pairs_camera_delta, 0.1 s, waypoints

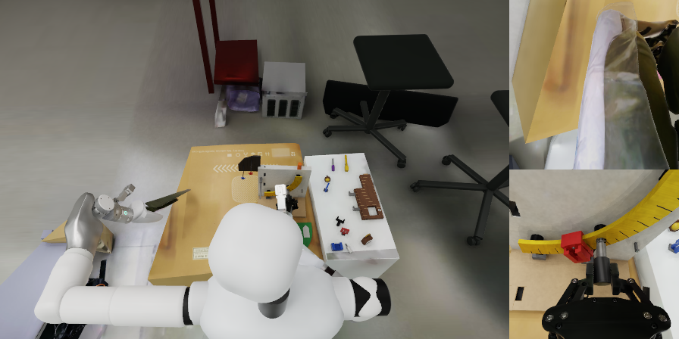R 142 128 1333, 17 -42 89, 96 -12 -24, 19. L -390 211 1240, 48 31 82, 82 -48 -30, 70. Camera 1250, -1 -56 -83

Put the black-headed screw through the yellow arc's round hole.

R: position x=+0 y=+0 z=-1 rotation rx=+0.1 ry=+0.1 rz=-0.1 grip=+19 | L: position x=-1 y=+0 z=+0 rotation rx=+0.0 ry=+0.0 rz=-0.1
